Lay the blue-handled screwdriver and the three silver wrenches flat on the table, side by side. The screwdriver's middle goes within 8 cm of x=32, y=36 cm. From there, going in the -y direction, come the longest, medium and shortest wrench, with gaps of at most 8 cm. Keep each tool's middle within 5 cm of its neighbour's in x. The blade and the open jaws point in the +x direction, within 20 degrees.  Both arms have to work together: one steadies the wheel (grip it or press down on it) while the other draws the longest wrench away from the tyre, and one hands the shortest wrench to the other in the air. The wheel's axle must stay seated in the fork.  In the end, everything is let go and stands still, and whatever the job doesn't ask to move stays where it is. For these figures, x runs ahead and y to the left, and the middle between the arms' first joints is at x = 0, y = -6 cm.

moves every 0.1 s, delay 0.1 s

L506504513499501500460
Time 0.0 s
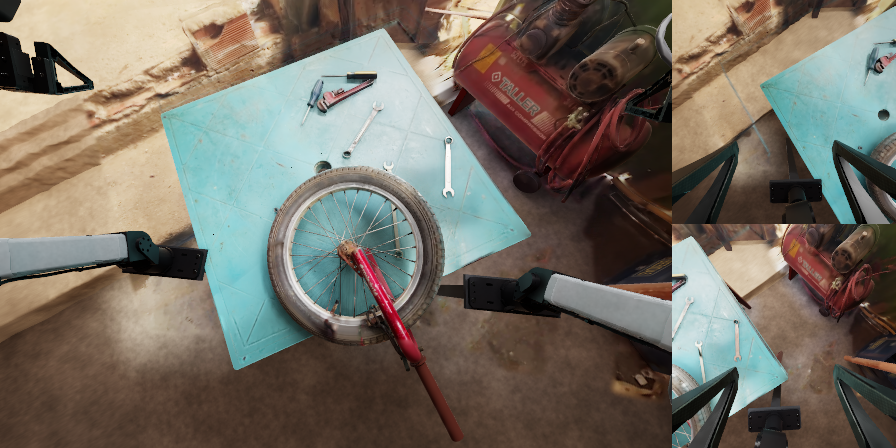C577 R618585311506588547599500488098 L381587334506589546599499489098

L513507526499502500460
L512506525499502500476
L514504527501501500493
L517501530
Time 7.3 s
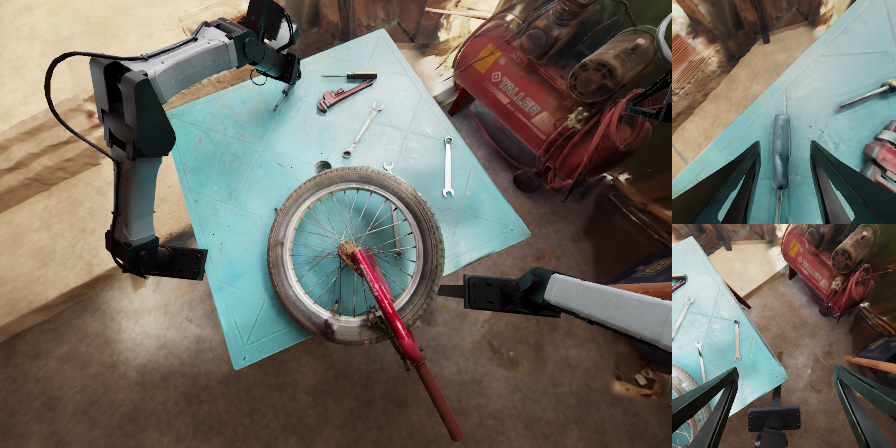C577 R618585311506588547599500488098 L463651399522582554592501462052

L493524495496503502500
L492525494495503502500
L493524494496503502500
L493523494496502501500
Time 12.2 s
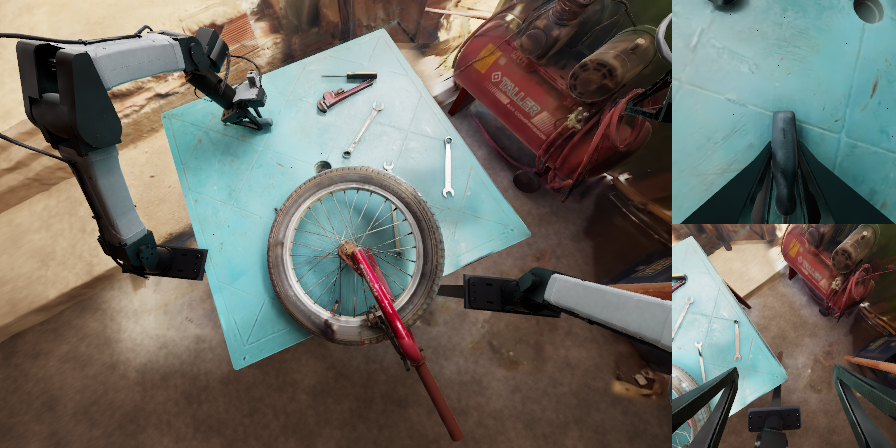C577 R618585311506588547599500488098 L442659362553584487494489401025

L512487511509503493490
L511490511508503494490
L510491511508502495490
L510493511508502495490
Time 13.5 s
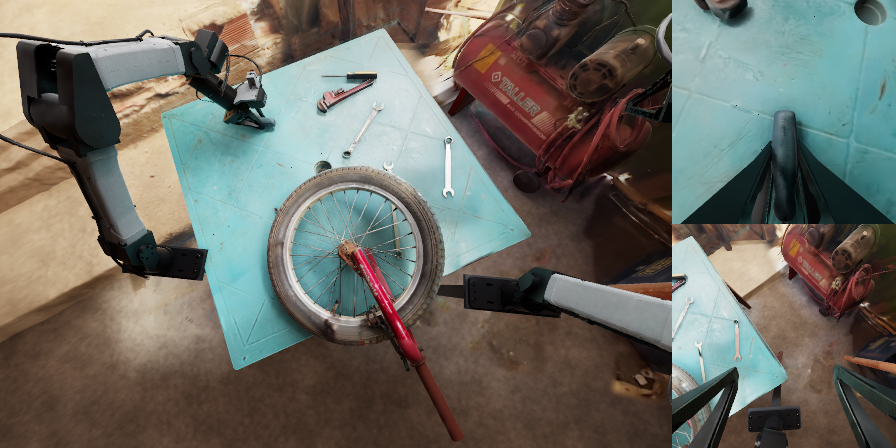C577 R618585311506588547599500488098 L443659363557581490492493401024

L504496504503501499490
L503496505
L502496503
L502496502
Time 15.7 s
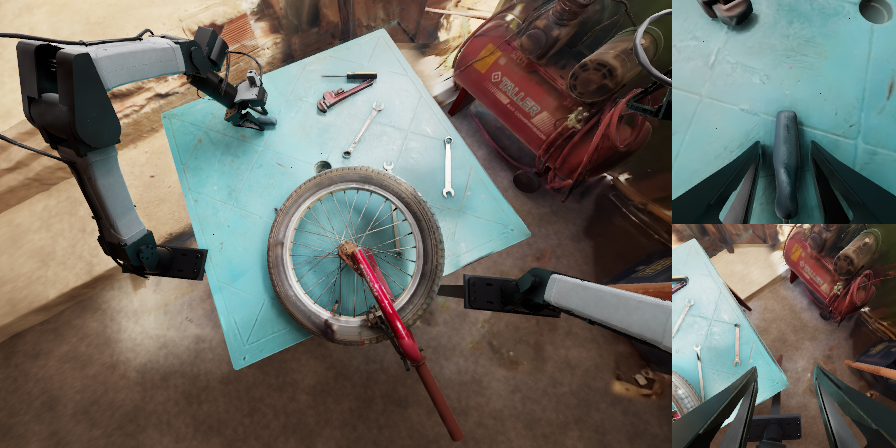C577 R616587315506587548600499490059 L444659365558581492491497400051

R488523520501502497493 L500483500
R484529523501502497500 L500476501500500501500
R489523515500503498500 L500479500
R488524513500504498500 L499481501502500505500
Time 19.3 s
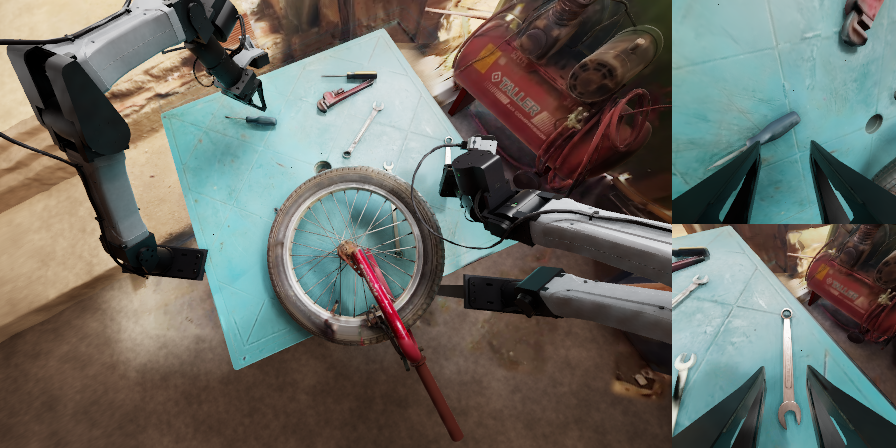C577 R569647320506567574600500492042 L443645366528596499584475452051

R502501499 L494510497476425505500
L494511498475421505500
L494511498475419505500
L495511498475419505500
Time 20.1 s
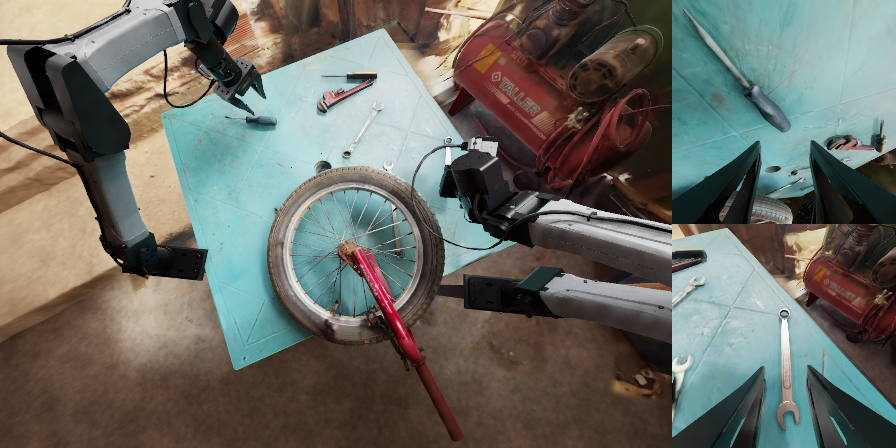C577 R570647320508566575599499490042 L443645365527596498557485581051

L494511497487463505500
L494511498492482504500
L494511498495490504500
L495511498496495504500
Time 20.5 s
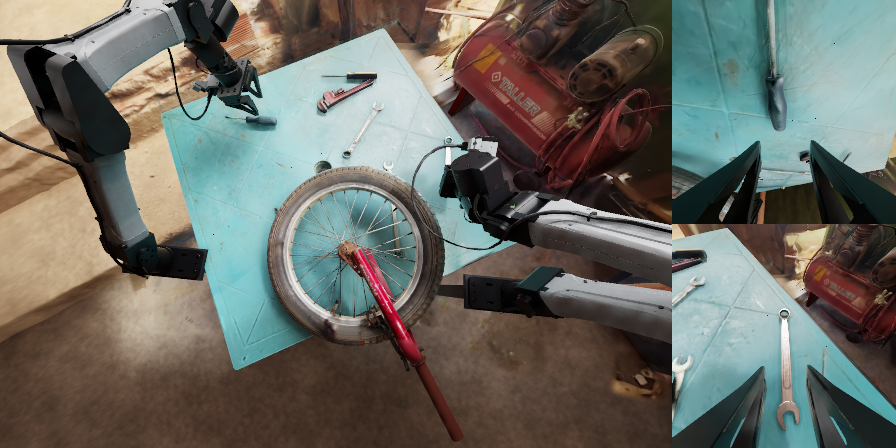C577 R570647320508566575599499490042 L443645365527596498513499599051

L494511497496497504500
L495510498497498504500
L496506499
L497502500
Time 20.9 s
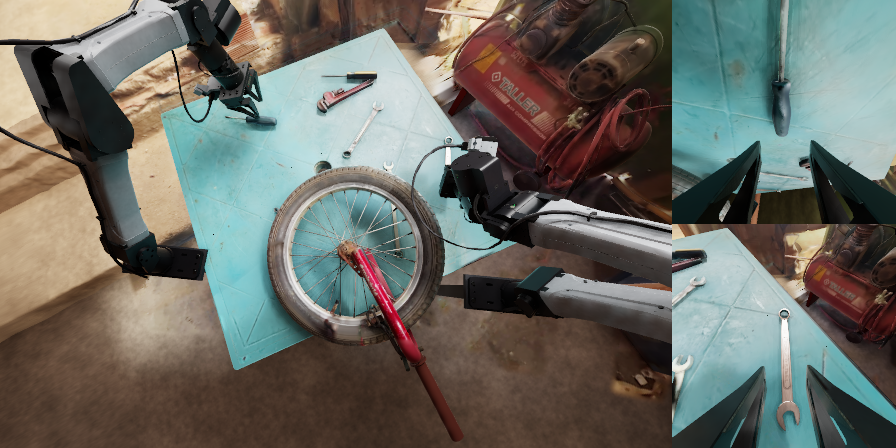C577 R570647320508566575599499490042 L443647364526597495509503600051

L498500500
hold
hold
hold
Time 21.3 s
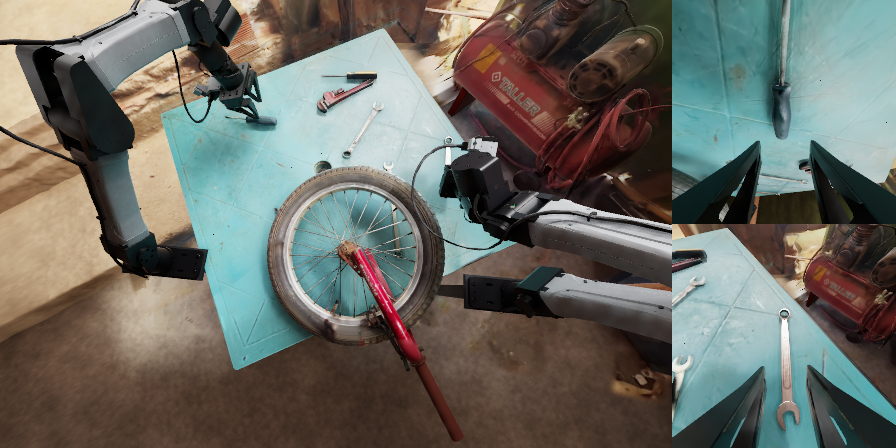C577 R570647320508566575599499490042 L442647365524597495508503600051

hold
L500510498501503499500
L500518497501504499500
L499524494499505500500
L499522493499505500500
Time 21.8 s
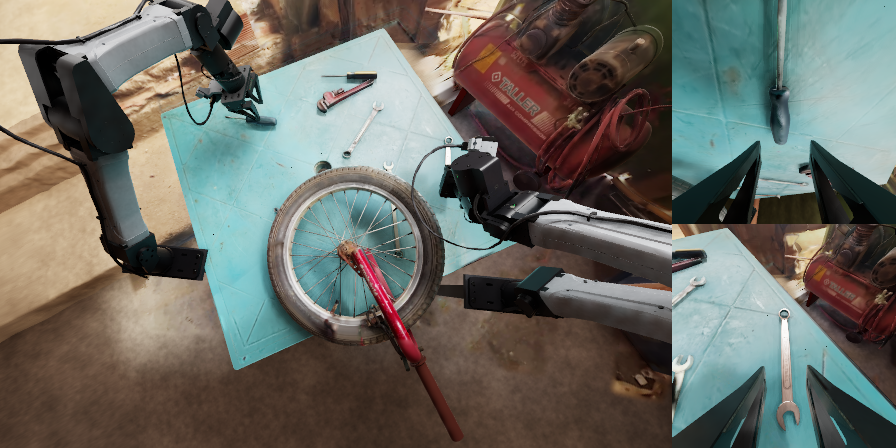C577 R570647320508566575599499490042 L442650365524597496509502600051

L499520495499504500500
L499520493498504500500
L499519494498503500500
L499518494498503500500
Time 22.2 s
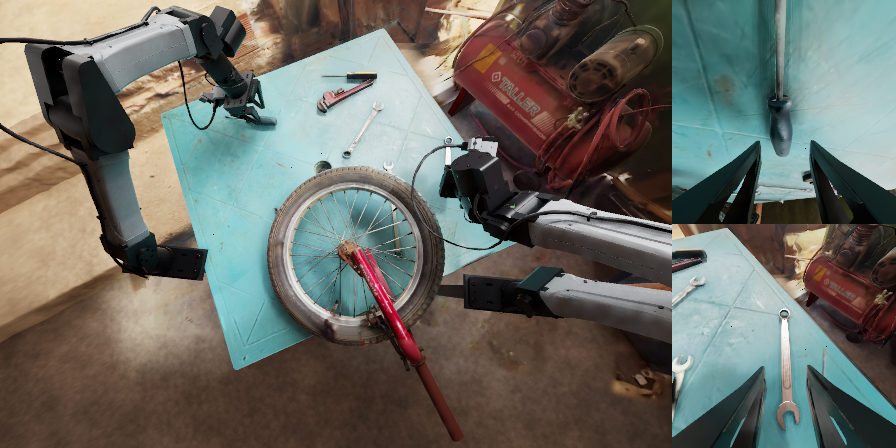C577 R570647320508566575599499490042 L442654364524597496512502599051

L499517494
L499517495
L499517495
L499514494
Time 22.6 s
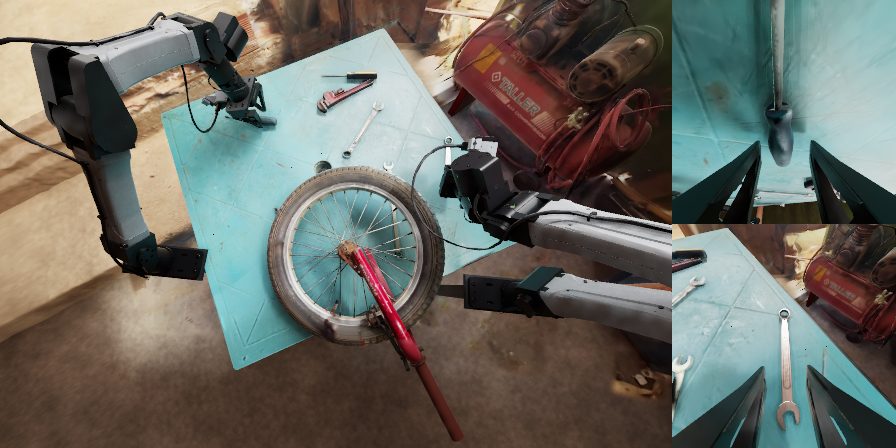C577 R570647320508566575599499490042 L442657364524597495513502599051

L499511494
L499509495
L499508495
L499508495
L499508495
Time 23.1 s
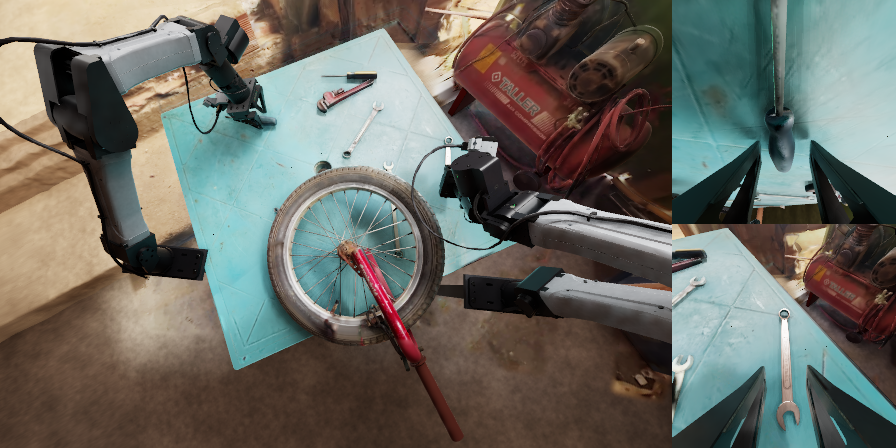C577 R570647320508566575599499490042 L442659364524597495513502599051

L500506496
L500504498
L500502499
L500502499
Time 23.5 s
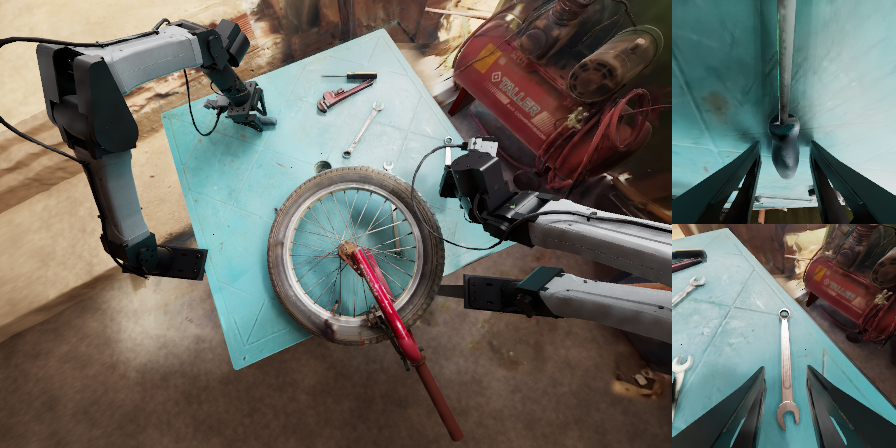C577 R570647320508566575599499490042 L442660363523597494514503599051

L500502499
L500502499500500500460
L500502499500500500460
L499501496499500500470
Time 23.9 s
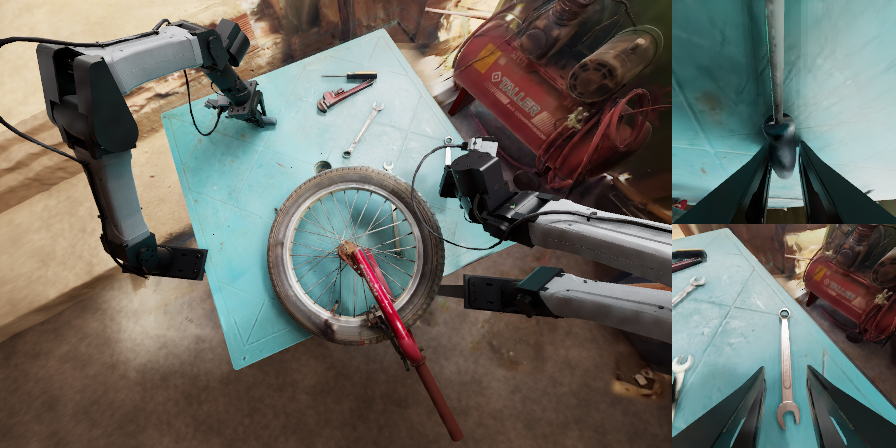C577 R570647320508566575599499490042 L442660364524597495514501599027

L499501496498499501475
L499501496498499501475
L499501497499499500475
L499487498499500500490
L498472497
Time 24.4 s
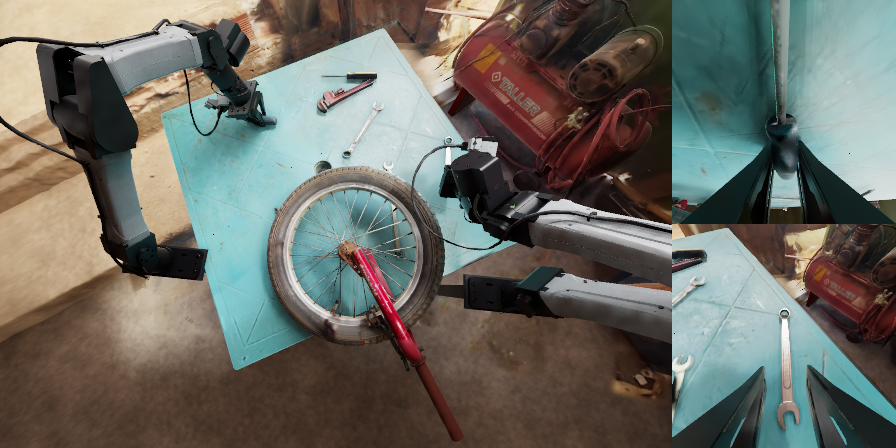C577 R570647320508566575599499490042 L442660364524597495514501599025

L491461496501507502490
L487452502507514500490
L480458503510521500490
L477462504512525500490
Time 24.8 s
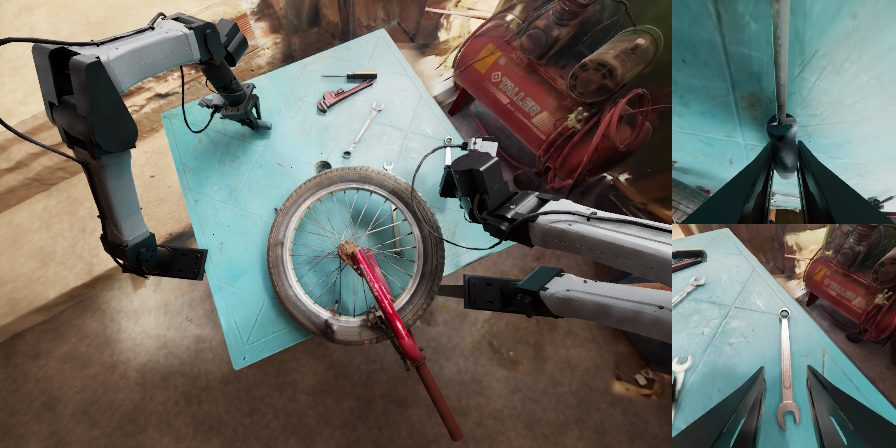C577 R570647320508566575599499490042 L439657358520597486520510597025

L471468503512526500490
L467475497509527502490
L467479493507527502490
L468480493507528502490
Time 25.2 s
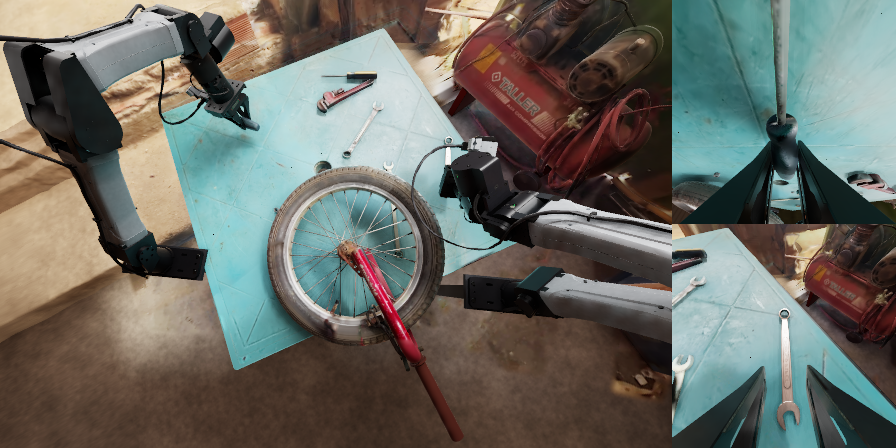C577 R570647320508566575599499490042 L431652356516598485547506588025

L468479493507528501490
L469478492507528501490
L469478491506529501490
L469479490506529501490
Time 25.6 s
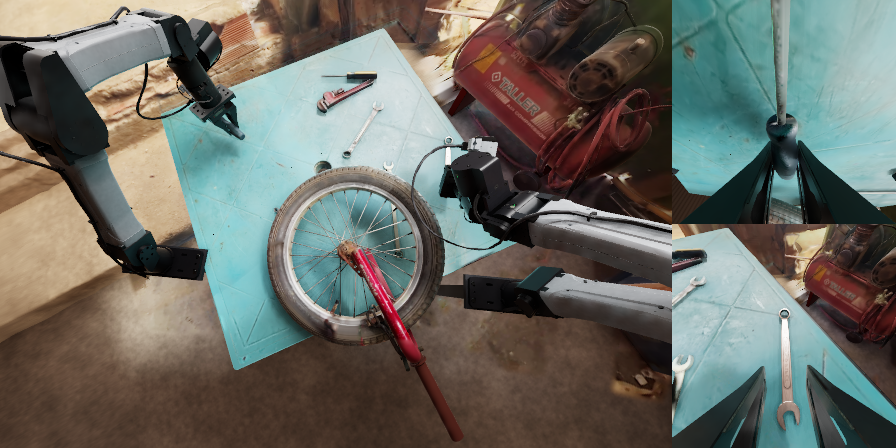C577 R570647320508566575599499490042 L422652351511598482569506572025

L470480490505529500490
L469480489505529500490
L470481489504528499490
L471481488504528499490
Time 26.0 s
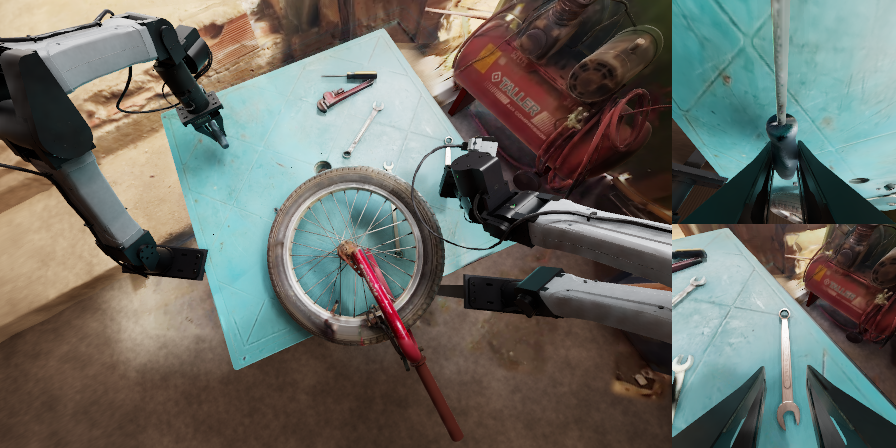C577 R570647320508566575599499490042 L414651346506597478587506550025

L472482487503528499490
L472482486503529499490
L472482486502529498490
L472482486502529498490
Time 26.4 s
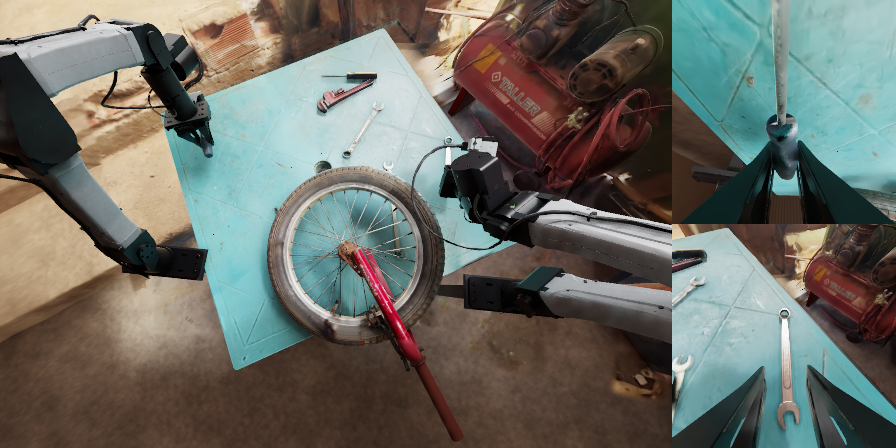C577 R570647320508566575599499490042 L407650340502597474597504524025

L474491486502527498490
L476499486501526498490
R501511499 L482506493502519498490
R502519498 L488507501504512499490
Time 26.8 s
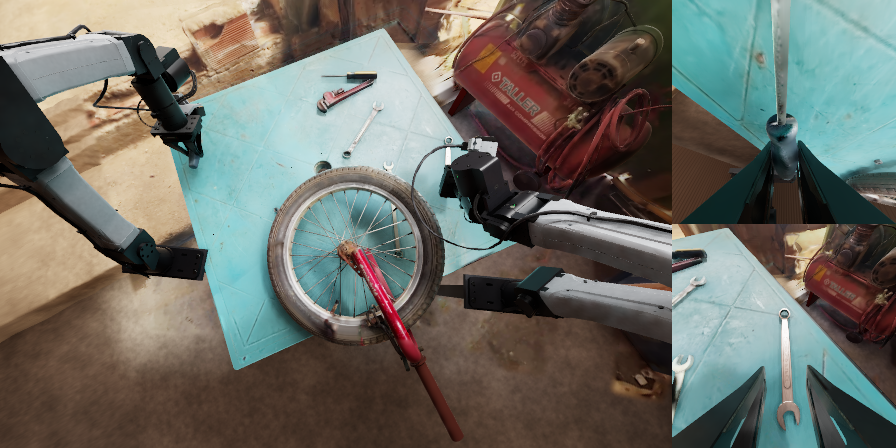C577 R570647320508566575599499490042 L400651333499595469600502501025

R504525496499499499500 L492505505505506500490
R504521496 L494503505504503500490
R504517497 L494501505504501501490
R504514498 L495500505503500501490
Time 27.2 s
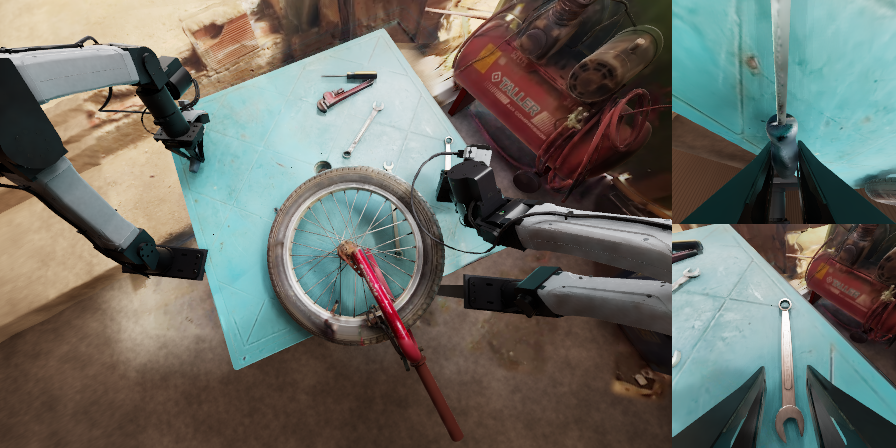C577 R570653319507565576600501490042 L399656333498595470600499490025

R503512499 L495500505503499501490
R503509500 L495500505503499501490
R503509500 L495502504
R503509500 L495503504
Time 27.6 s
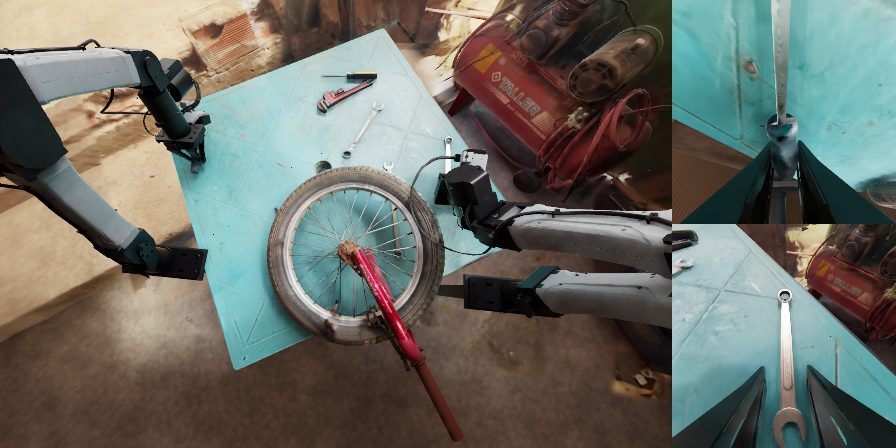C577 R570657319506565576600501491042 L399657333498596471599499490025

R504509499 L495503504
R504506499 L495501504
R503503500 L495498504
R504504499 L495497505
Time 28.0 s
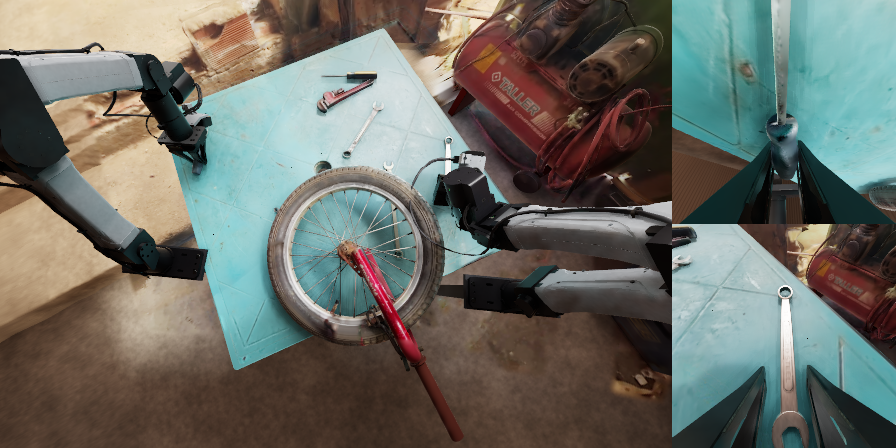C577 R570659319506564576600501491042 L399659333498596471599499490025

R504504499 L495497505
R504504499 L496497505
R504504499 L497497504
R503504498 L499497504
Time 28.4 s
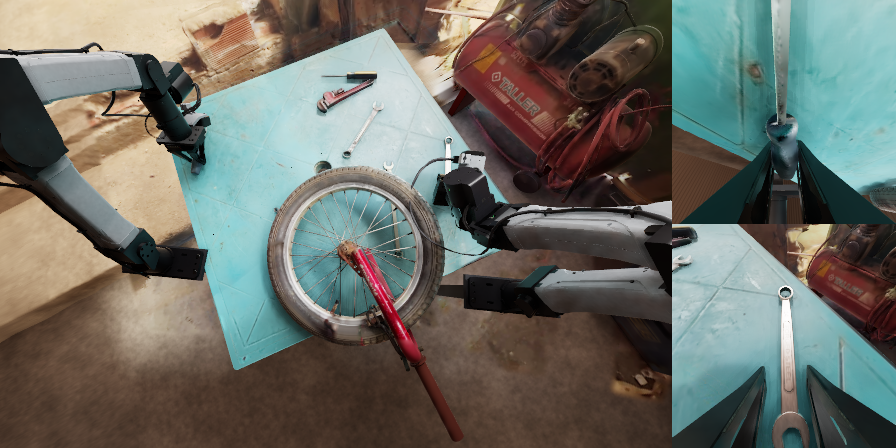C577 R570659319506564576600501491042 L397659333497596472600500490025

R502503498 L499497504
R502503498 L500497503
R502503498 L501497503
R502503498 L501497503
R502503498 L501497503
R502503498 L501497503
R501503498 L501497503
R502503498 L501497503
R501503498 L501498502
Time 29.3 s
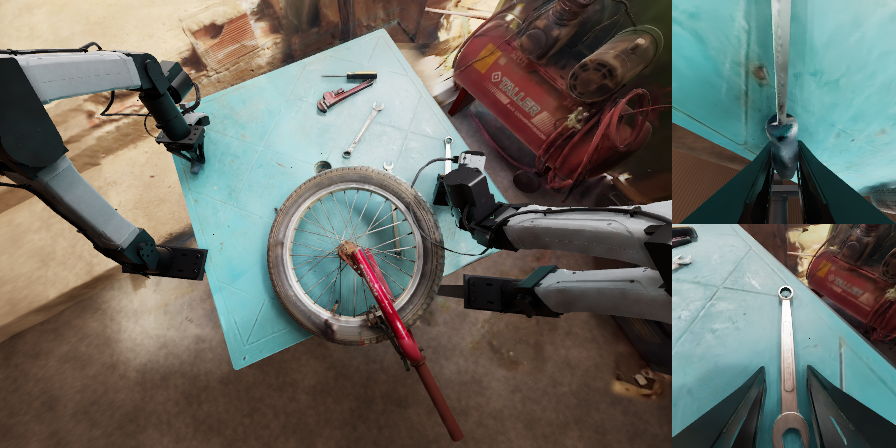C577 R570659319506564576600501491042 L397659333497596472600501490025

R501503498
R502503498
R502503498
R502503498
R502503498
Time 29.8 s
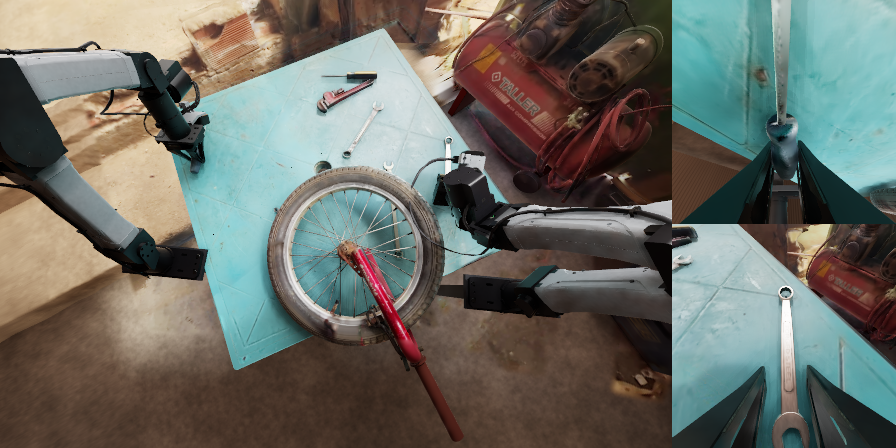C577 R570659319506564576600501491042 L397659334497596473600501490025

R501503498
R502503498
R501503498498499499460 L500500500500500500523
R501503498498499499460 L500500500500500500523
R502502498499500499484 L500500500500500500518
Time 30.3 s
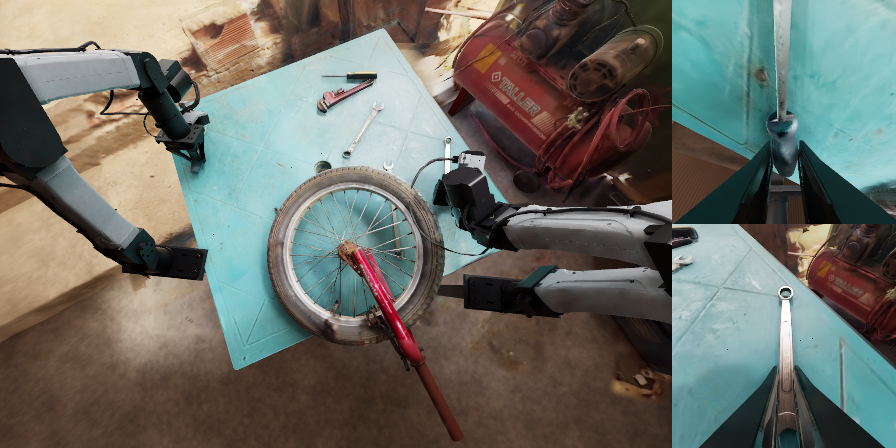C577 R570659319506564576600501492016 L397659334497596473600501490038

R501502499499500499487
R502502499499500499487
R502502498499500499487
R500488500
R499473501498499499490
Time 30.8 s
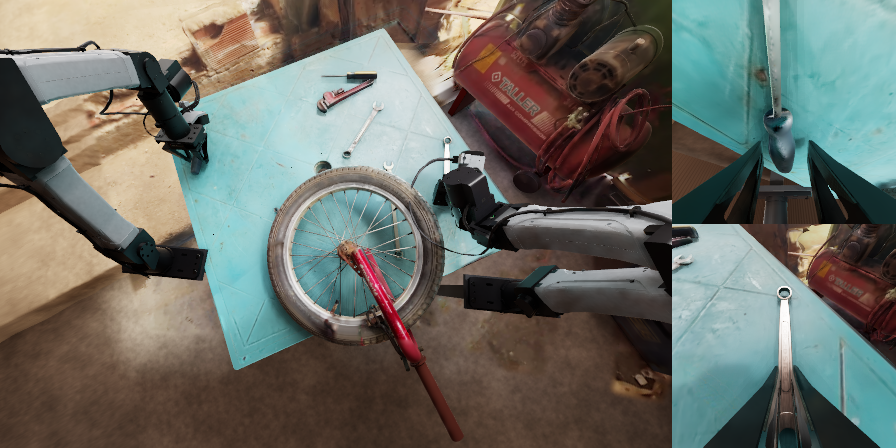C577 R570659319506565576600500492014 L397659334497596473600501490047

R497472503
R486461512503496504490
R479450518504493504490
R473438522504491505490
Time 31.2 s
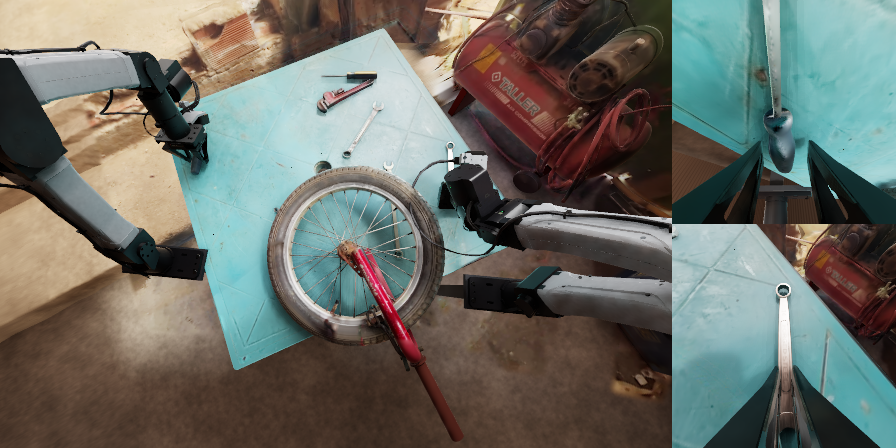C577 R572657315509572568600492495014 L397659334497596473600501490047

R463440528505486505490
R456446531504482505490
R453458529501478503490 L500485500
R452467526499476502490 L500471500
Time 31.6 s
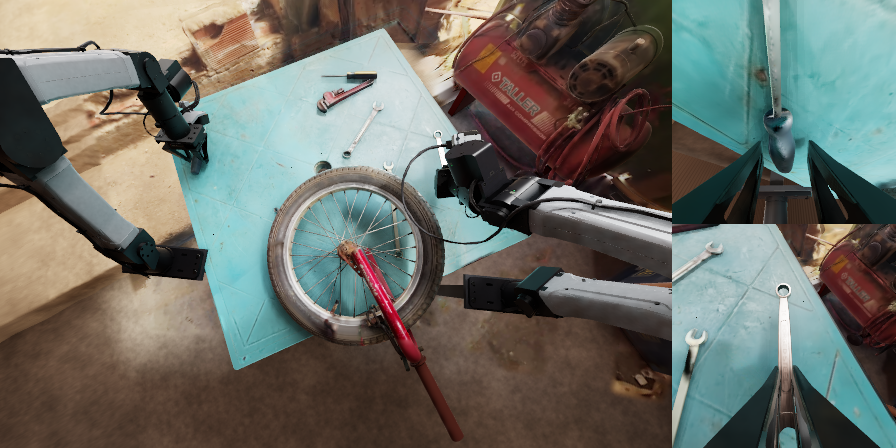C577 R563647319499576565599492510014 L397658334497596473600501490047

R455472523499477502490 L506460502502503499500
R458472521500479503490 L512458505505505497500
R462471520502481503490 L514462505506506497500
R459470520502479504490 L526474505508511495500
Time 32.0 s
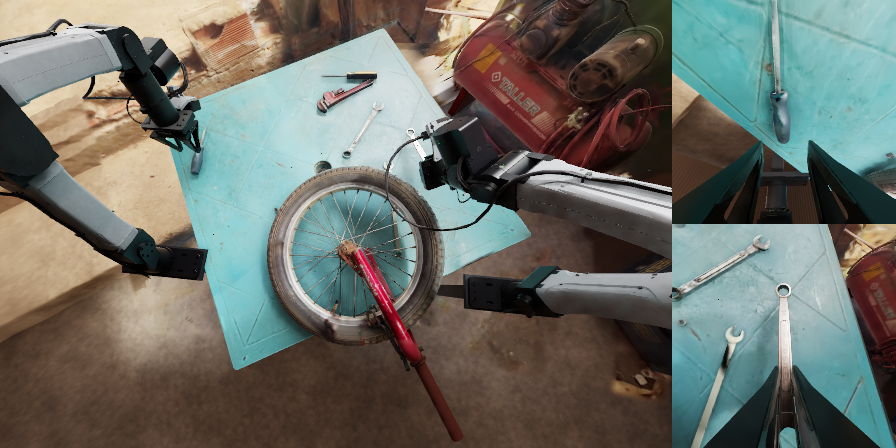C577 R552645323487582556594492533014 L398646336497597477599500489047

R456469520501477504490 L535485506510516493500
R452469521501474505490 L542490505511519491500
R450468520502473506490 L545491505511520490500
R451468518502472507490 L545490501511520489500
